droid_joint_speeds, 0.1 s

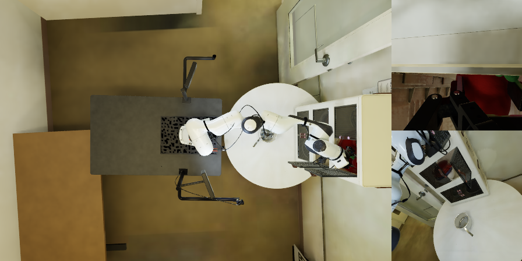R joints 29 81 -96 -55 98 143 -15, 942 -134 587, 84 -31 -44, 33 94 -3, 57. Camera -9 73 2016, -1 -2 -100, 100 1 -1

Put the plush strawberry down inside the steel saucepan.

[0.04, -0.05, 0.06, -0.06, 0.00, 0.03, -0.10, 0.00]
